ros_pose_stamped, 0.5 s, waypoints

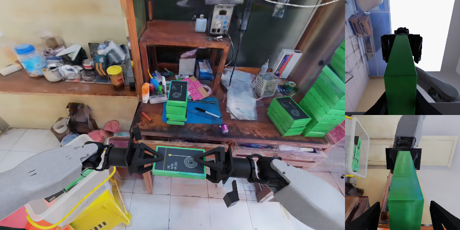R 393 -20 169, 10 99 0, 0 0 100, 60. L 405 88 167, -8 -100 0, 0 0 100, 25. Base. Camera 158 58 629, 68 -1 -73, -1 -100 1
right_pose: {position: {x: 0.3933, y: -0.0198, z: 0.1689}, orientation: {x: 0.035, y: 0.705, z: 0.707, w: 0.038}}
right_gripper: {position: 0.0603}
left_pose: {position: {x: 0.4053, y: 0.0882, z: 0.1674}, orientation: {x: 0.707, y: -0.029, z: -0.030, w: 0.706}}
left_gripper: {position: 0.0252}
base: {forward: 0.0000, left: 0.0000, turn_left: 0.000}

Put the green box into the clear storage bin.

right_pose: {position: {x: 0.3882, y: -0.0507, z: 0.1664}, orientation: {x: 0.035, y: 0.705, z: 0.707, w: 0.035}}
right_gripper: {position: 0.0604}
left_pose: {position: {x: 0.4106, y: 0.1358, z: 0.1690}, orientation: {x: 0.711, y: -0.024, z: -0.027, w: 0.702}}
left_gripper: {position: 0.0200}
